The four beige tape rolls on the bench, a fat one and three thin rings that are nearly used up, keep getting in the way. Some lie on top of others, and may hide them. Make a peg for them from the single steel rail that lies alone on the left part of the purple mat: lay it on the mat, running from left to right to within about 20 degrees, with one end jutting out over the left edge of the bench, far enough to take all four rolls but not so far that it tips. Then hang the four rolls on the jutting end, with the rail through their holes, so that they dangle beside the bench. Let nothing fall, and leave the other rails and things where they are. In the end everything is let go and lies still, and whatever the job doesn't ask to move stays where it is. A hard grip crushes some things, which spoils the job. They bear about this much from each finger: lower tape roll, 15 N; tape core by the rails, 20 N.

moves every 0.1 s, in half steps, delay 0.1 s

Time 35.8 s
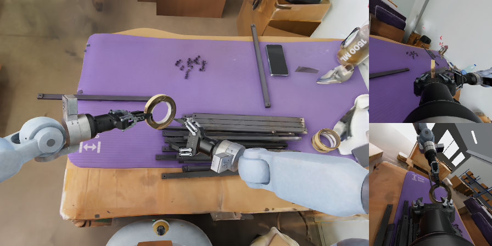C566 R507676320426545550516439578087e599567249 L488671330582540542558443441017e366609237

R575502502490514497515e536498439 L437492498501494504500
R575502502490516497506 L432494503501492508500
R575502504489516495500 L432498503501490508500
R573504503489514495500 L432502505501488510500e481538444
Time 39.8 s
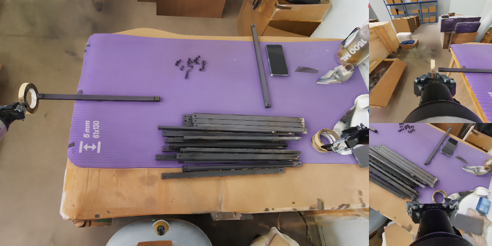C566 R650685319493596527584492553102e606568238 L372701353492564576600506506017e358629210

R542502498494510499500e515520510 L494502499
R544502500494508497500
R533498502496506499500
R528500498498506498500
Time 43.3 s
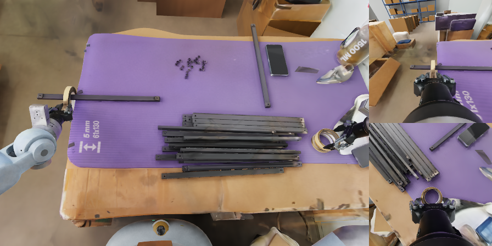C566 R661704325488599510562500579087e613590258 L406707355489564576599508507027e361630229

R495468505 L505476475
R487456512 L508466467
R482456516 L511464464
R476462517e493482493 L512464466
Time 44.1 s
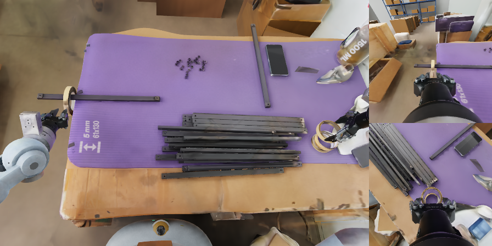C566 R655693329488599510562500579087e610585257 L407698345489564576599509507027e359629220

L504498499
L504498499
L504498499
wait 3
R476498501504496501500 L510496499500502498520
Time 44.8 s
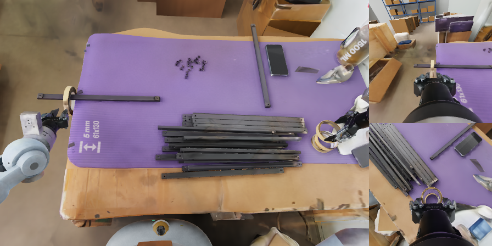C566 R655693329488599510562500579087e610584256 L407698345490564576599509506027e359629220

R452496502508492503500 L520492495499506496520
R432494501509490507500 L529488494501508494514
R425494500509490507500 L531486492501508492500
R425494500509490507500 L533486492499510490500
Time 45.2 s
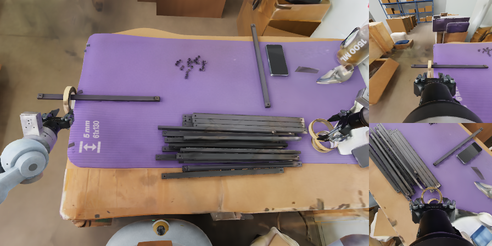C566 R644692330485598516558496582087e609578252 L413696344496565576600504501046e359629219

R423494500511490507500 L531484494499510490500
R425496500511490507500 L531484494501508492500
R423494498511490507500e505480461 L533484494501508492500
R425494500511490507500e507484461 L535486491499510492500
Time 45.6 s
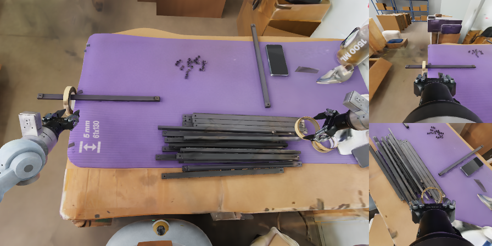C566 R630690330480595523552491585087e608573245 L420693342505565576600498495046e359629217

R420494503511490509500 L533484494499510492500
R421494500511490509500 L533484494499510490500
R421492500511488507500 L533484494501508490500
R424492502511488507500 L531486492501508492500
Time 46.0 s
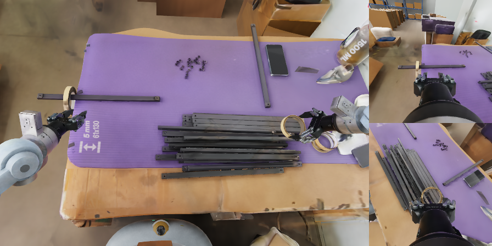C566 R614689331473592529547486587087e608570239 L427690341515565575599491488046e359629216

R424492502511490507500 L535486491499510492500
R426494502511490507500 L533484492499510492500
R422492502513488506500e510500472 L531484494501510490500
R421492500513488506500e513502474 L531486494499510490500
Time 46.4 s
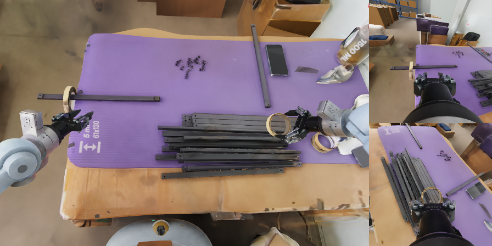C566 R600687332468588535542480589087e608568234 L434687339525564573597485480046e359629215

R421492500511490509500 L531486494499508492500
R424492502511490507500 L532484496501508492500
R424494502513488506500 L533486494501510490500
R421492500513488508500 L533486492499510490500
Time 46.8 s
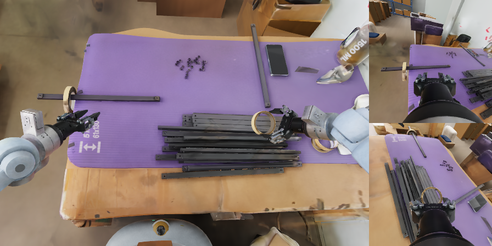C566 R585685333461583540537474589087e609568231 L441685337534562571594478474046e359629215

R423492500511490509500 L531486492499508492500
R423492500511488507500 L532484496501508492500
R423492500511488507500e515514494 L533484494499510492500
R423492500513490506500e518516496 L533486494499510492500
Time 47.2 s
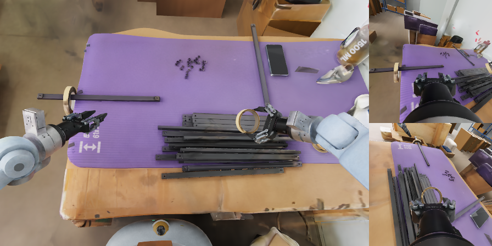C566 R570684333454577544531468589087e610569230 L448682335542561567591472468046e359628216

R424492502513490506500 L532484496501510490500
R421492500511488507500 L532486496499508490500
R423494500511488509500 L528486496499508492500
R423494498511488509500 L531486494501510492500
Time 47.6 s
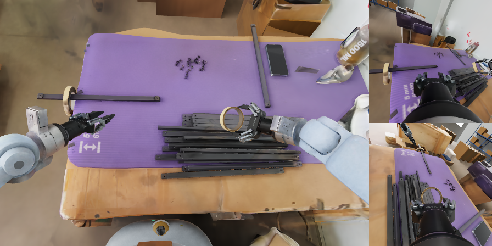C566 R555681334448571548527460588087e612571231 L456679334551558563586466462046e359628217

R425496498511490507500 L530486496499508492500
R423494500511490507500 L532486496499508492500
R423494498511488507500e511522521 L532486496501510490500
R423494500511488507500e511524523 L530486496499510490500
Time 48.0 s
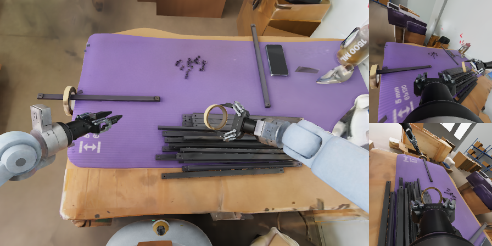C566 R540680335441564550522454586087e613573235 L463676332559554559580460456046e359628219

R425494500511490507500 L528488496499508492500
R425494500511490507500 L531486494499508492500
R425494498511490507500 L531486494499508492500
R425494498511490507500 L532486496501508492500
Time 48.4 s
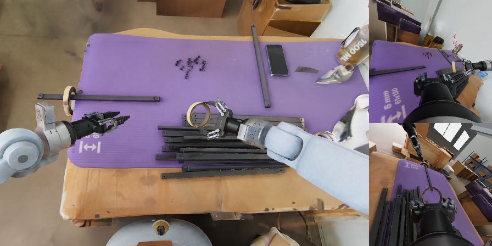C566 R526678336435557551520447583087e613576241 L470673330566551555575456451046e359628222

R423494498511488507500 L532488496501508490500
R425496498511488507500 L532488496499510490500
R427496499509490507500e489518542 L528490496499508492500
R455498496504494503500e497516525 L514494500
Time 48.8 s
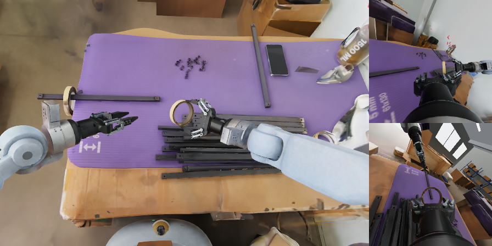C566 R511677336429549551516442580087e610578249 L477670329573547550569451446046e360627225

R462496499504496503500 L514494498499504496500
R458494502506494503500 L518492498499506494500
R457498498506494503500 L518494500499504494500
R472498500504496503500 L510496501
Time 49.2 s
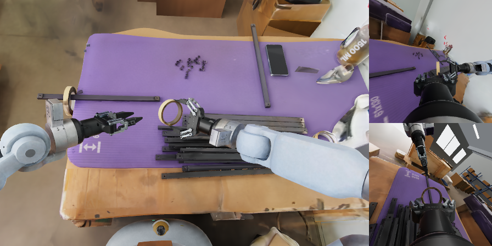C566 R503676336427546551515439577087e608580254 L480669328576545548565449444046e360627227

R476500499502496502500 L508496499500502498500
R478496501504496501500 L508496499
R480496501 L508498501500502498500
R484498502 L506498501
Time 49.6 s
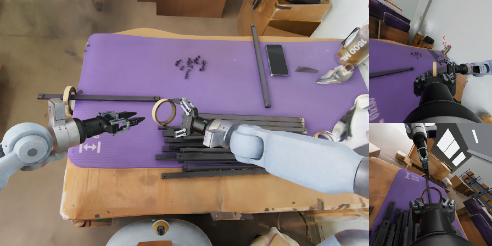C566 R499676336425544550514437577087e606580257 L482668327577544546564448443046e361627228

R482498502502498502500 L504498501500502498500
R484498502 L504498501
R486498500502498502500 L502500502
R488498502e503510506 L502500502500500498500
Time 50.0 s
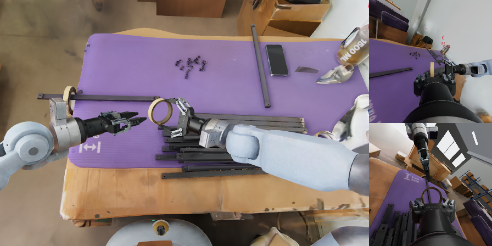C566 R496675336425543550514436576087e605580259 L483667327578543545563447443046e361627229

R494500501
hold
hold
hold
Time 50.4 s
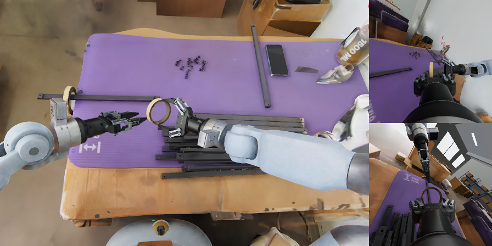C566 R495675336424542549514436576087e605581260 L483667327578543545562447443046e361627230

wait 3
L509508509
L518514516500500502500
L518516512
L513512510
L509512511498498502500
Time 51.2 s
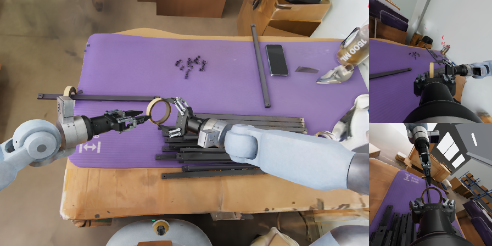C566 R495675336424542549514436576087e605581260 L487669330578543545562447443046e362627234

L507512509
L509508507
L509510509500500502500
L507508507
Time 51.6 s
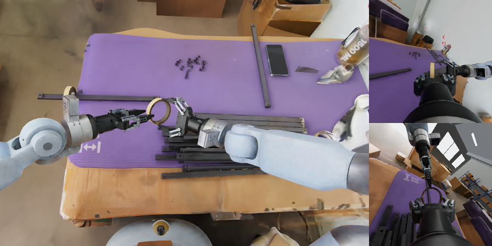C566 R495675336424542549514436576087e605581260 L489671332577544545563447443046e363627237

L503506504500498502477
L498504502500498502477
L504504499500500500474
L506504499500502500485
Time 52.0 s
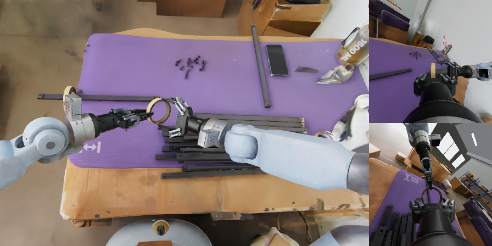C566 R495675336424542549514436576087e605581260 L489672333577544547564448444022e364627238

L502504498500502500492
hold
hold
hold
